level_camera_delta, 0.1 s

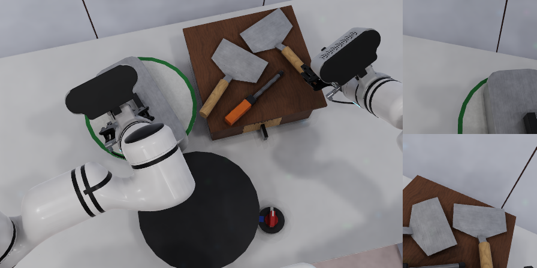R 211 817 424, -24 72 65, 78 -26 58, 41. L -136 812 306, -27 85 46, 86 -1 51, 37. Camera 1024, 0 94 33, 100 0 0

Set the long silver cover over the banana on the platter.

done
